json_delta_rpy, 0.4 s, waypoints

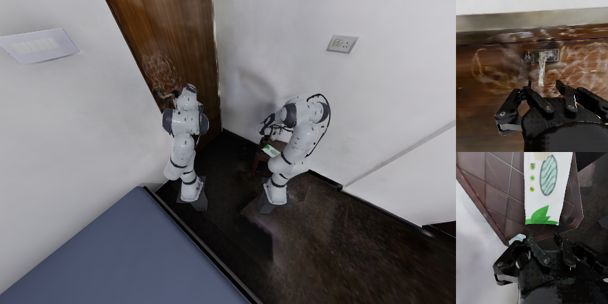R 439 -311 147, 4 4 -100, -70 72 0, 59. L 595 538 549, 57 82 0, 2 -1 100, 65. Camera -457 5 1114, 62 4 -79, 4 -100 -2

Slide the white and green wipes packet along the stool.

{"right": {"position": {"x": 4.7, "y": 5.7, "z": -10.4}, "rotation": {"roll": 0.2, "pitch": -0.3, "yaw": -0.2}, "grip": 0.68}, "left": {"position": {"x": -0.1, "y": 0.1, "z": -0.1}}}
